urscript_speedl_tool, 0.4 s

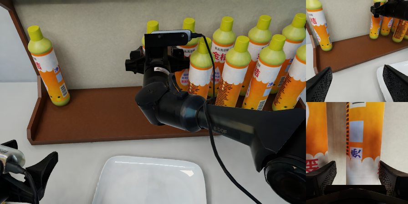R 4 372 530, 1 17 98, -100 3 0, 71. L -215 374 237, 29 36 89, 95 0 -31, 76. Camera 550, -1 72 69, 100 1 0

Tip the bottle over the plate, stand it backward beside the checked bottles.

speedl(in_tool([0.005, -0.006, -0.148, 0.00, 0.00, 0.01]), a=5) # right
rq_move(70) # right
speedl(in_tool([0.000, 0.000, 0.000, 0.00, 0.00, 0.00]), a=5) # left
rq_move(55) # left
